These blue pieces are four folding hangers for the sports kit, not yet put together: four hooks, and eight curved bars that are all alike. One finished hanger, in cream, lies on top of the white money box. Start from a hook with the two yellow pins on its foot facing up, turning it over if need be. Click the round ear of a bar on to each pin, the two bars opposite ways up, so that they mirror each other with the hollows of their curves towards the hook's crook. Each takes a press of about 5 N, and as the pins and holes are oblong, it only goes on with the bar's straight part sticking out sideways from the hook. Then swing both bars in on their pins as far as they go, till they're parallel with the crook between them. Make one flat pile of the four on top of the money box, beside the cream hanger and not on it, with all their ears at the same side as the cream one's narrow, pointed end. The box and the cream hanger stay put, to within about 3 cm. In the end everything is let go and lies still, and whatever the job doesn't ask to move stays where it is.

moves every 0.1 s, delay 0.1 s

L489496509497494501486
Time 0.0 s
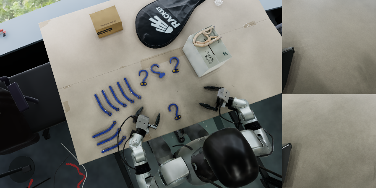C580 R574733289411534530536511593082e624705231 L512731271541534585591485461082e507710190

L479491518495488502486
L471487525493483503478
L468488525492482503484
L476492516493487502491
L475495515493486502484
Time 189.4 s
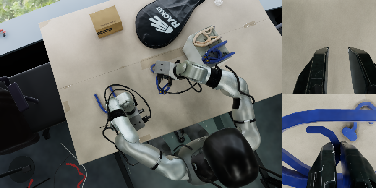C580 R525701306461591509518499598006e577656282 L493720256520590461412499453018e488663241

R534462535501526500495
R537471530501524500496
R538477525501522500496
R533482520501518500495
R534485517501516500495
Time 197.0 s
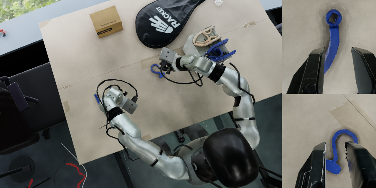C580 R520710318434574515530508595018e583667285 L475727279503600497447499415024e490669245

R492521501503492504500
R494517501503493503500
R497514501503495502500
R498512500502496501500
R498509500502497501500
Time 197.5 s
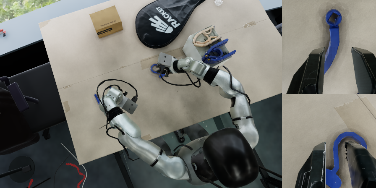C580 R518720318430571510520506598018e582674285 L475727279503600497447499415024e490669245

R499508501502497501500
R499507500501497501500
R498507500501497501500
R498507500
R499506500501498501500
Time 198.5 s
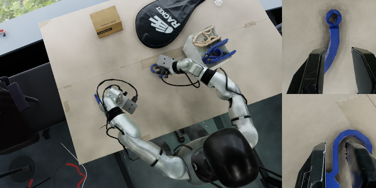C580 R517725319428569508516505599018e580678284 L475727279502600497447499415024e490670245

hold
R500510500 L501511501
R500520501500501500500 L501522501
R501522503 L500525500
R502519504 L500522500
R502512503 L500513500
R502507502 L500508499
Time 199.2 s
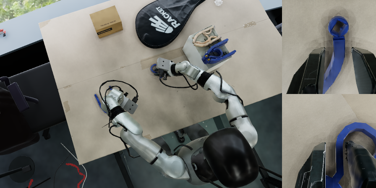C580 R517733318428569508516506599018e578682283 L475734279503600497448499415024e491674246

R502503502501500500492 L500504499500501500488
R501502501500500500492 L501503498499501499488e503509503
R501501500500500500495 L501503498499501500493e503508503
L501502499
L501502499e503505502
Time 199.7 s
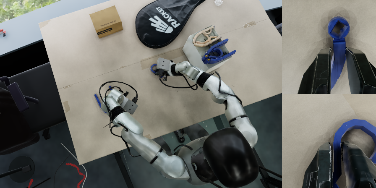C580 R517733318427568508516505599011e577683282 L475735279503600498447499415013e492676247

R502501501 Le503505502
R502501501500501499490 L501501499499500499487e503506503
R501501501500500499490 L500501499499500499487e503506503
R501501501500500499495 L501501500500500499490
L501501500500500499490
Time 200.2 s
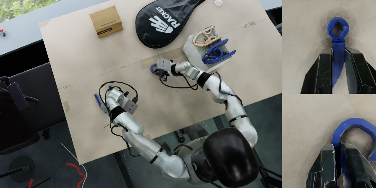C580 R517734319428568508516505599006e577683282 L475735279502600497447499415010e492677247

L501501499500500500490
R499499499 L501500499
R499498499 L501499499
R500484499 L500487499e498490498
R500470500 L499474499e495481495
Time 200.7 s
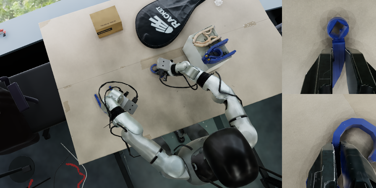C580 R518733319429570508516505599006e578683283 L475735279503600497447499415010e491675246

R494465494497501509496 L499477498500492500490e491476488
R484467485494501517496 L502487497500484499490
R481468482492502523496 L504496494500479499490
R481468482492502524496 L505496493500478500490
R483466484492502525496 L505495491500478500490
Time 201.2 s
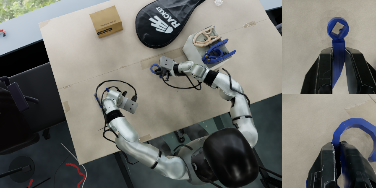C580 R516723315420560506517513598006e585680285 L475728277503600498463499407010e487666240

R484464486492502526496 L506495489500478500490
R487464488492503526496 L506495487501478500490
R489463489493503526496 L505496485500477500490
R493464490493503525496 L507498484500478500490
R494463491493503526496 L506499482500478500490
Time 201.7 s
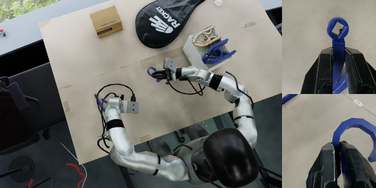C580 R512714309406533504515530594006e592685283 L476726270503600498496498400010e484660231

R497464492493504526496e511520491 L507500481501478500490
R499465494493504526496e510521490 L507502481501478500490e495501476
R501463495494504526496 L506505478501478500490e496503476
R503463494495503526496 L506506480502479501490
R506466494494503526496 L505509491503488501490
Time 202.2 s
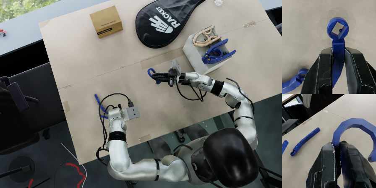C580 R512704305400503508508545589006e597693280 L477728259504600499531498405010e482659221

R508465495494503526496 L504515497501495501490
R510467496494504526496 L502514502
R513468497493504526496 L501511504
R514471497494503524496 L499506505
R515473499495503521496 L499504504
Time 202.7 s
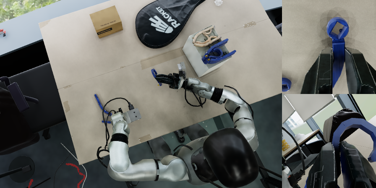C580 R515695302405472514495556583006e599700275 L479734257503600499539498408010e481661220

R513477500496503518496 L500501504
R512481500497503515496 L500500503501501500514
R511484500497502513496 L500500503501501500509
R511486500498502512496 L501500503501501500506
R510486500498502512496 L501499503
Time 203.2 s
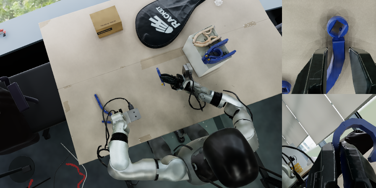C580 R519690302413455519487559579006e599704271 L478735257503600500539498408019e481661221

R511487500498502511496 L500499503
R510488500498502509496 L500499502
R507490500499501507496e499507493
R504492500500501505496e498506494
R503494500501501503496
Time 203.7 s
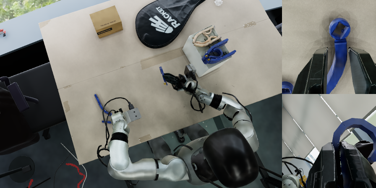C580 R522687302418447522482561577006e599706269 L479735258503600500538499408019e481661221

R503496500
R503496499
R502496499
R502497500
hold
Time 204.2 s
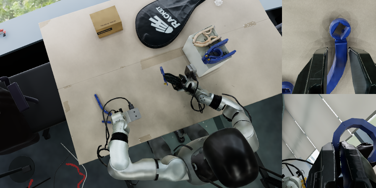C580 R522686302419446522481560578006e599707268 L479735258503600500538499408019e481661221

hold
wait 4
L500495500
L500491500
L500483501
L501479500
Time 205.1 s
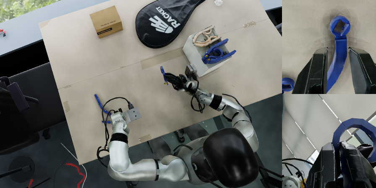C580 R522686302419445522481560578006e599707268 L479733258504600501539499408019e481660220

L510479508501498493500
L520482516501495485500
L526483523502493479500
L527482526503492477500
L526482525503492477500
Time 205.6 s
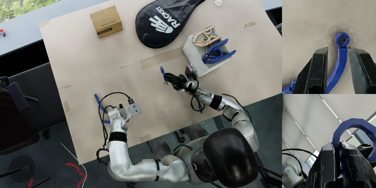C580 R522686302419445522481560578006e599707268 L484725263519598502543493410019e482659221

L526482525503492477500
L524481525503492477500
L523481525503491476500
L522480526503491476500
L521479526504491476500
